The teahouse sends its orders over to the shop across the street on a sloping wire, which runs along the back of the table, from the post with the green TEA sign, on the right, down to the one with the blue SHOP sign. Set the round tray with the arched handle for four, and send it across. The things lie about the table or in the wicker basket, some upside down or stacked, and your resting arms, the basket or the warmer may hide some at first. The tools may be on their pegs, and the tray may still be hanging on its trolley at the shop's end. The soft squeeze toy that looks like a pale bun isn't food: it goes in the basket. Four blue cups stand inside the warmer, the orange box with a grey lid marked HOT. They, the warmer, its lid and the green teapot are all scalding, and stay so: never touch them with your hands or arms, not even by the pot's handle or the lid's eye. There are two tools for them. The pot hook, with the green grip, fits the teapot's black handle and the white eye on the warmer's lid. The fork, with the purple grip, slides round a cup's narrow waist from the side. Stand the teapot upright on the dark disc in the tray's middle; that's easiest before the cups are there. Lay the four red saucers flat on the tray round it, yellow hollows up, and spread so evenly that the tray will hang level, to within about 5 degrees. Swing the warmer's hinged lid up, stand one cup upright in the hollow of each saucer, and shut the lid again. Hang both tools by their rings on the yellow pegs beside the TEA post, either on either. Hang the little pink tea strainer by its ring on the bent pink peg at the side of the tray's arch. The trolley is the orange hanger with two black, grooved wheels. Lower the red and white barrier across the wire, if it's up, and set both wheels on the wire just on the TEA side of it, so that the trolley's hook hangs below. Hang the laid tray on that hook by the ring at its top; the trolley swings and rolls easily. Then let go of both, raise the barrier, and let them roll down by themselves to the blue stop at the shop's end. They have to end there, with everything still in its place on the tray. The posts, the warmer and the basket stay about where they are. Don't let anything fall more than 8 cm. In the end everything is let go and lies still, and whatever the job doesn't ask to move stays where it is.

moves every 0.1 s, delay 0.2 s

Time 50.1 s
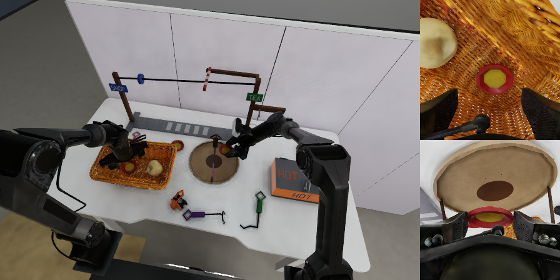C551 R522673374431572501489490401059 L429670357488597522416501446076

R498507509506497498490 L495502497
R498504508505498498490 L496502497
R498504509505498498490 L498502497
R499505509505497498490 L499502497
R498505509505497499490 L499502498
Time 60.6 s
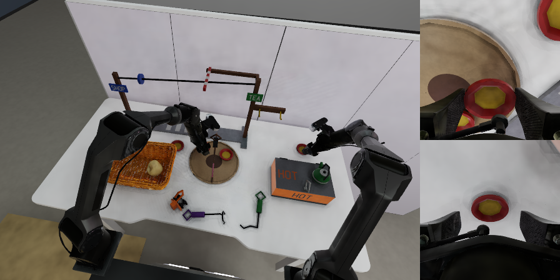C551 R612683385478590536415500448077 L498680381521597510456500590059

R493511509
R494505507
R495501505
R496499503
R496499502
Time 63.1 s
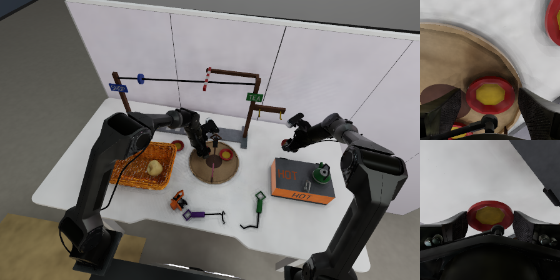C551 R583669379473590533421498439059 L498685381521597510456500590069

R476484491501498499490 L496488499500498500500
R473485488501498499490 L493483499500497500500
R468484487 L491480499499495500500
R464488487501497499490 L485479500499492500500
R463493487501497499490 L480479501498489500500
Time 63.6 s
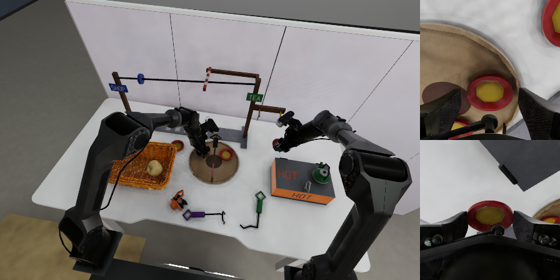C551 R571664375471590532423499436059 L498682381521597511455499589069

R466497488 L477480502498488501500
R467504488501498499490 L474482503499486501506
R467509489501498499490 L472484503499484501506
R466512489501498499490 L470485503499483500500
R465514489501498500490 L470485505499482500500
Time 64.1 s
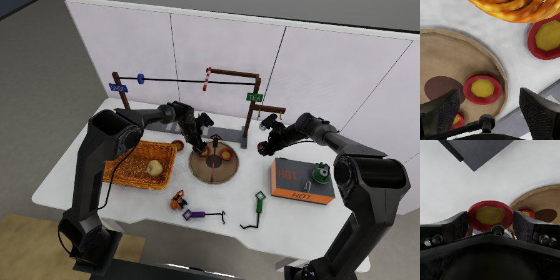C551 R555665370470590530427499432059 L491676381518597513442500581074

R465515490502498500490 L471486505500483500500
R464515490 L472486505500483500500
R476511494501500500490 L479490504500488500500
R476513493500500500490 L480491504501487499500
R473516491500499500490 L478492504501486499500
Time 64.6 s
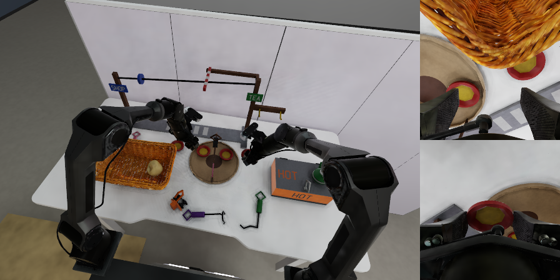C551 R540670365469590530430500428059 L481672382515598516426500567074

R471518490 L477491505501485499500
R476515491 L481491506501488499500
R481513493500500500490 L484493505501489499500
R484511495 L486494505502491499500
R485511495 L487495504502491499500
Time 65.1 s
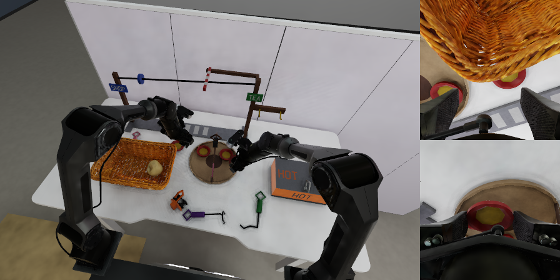C551 R529676361468590529432500426059 L473671383512598518416500554074

R488509496500500500490 L488494505502492499500
R491508496 L490494505501493499500
R493507497 L491494504501494499500
R494506497 L491495504501495499500
R494506497 L492495504501495499500
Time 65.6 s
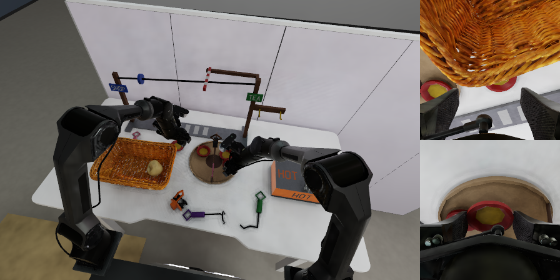C551 R524679360468590529433500425059 L471671383511598519412500548074

R494506497 L492495504501495500500
R495507497 L492494504502495500500
R497505498 L493494503502496500500
R500504499 L495495503501497499500
R501503499 L496495504
